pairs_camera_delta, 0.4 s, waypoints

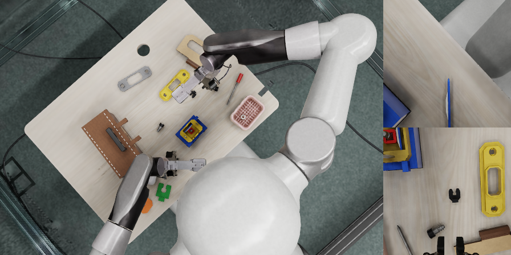R 38 -153 1296, -14 20 97, -67 -74 6, 14. L -58 133 1386, 30 5 95, 4 100 -6, 21. Camera 1421, 0 -6 -100

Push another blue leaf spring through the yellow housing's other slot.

R: position x=+0 y=+0 z=+0 grip=-1 | L: position x=+6 y=+2 z=+13 rotation rx=-0.1 ry=+0.1 rz=+0.1
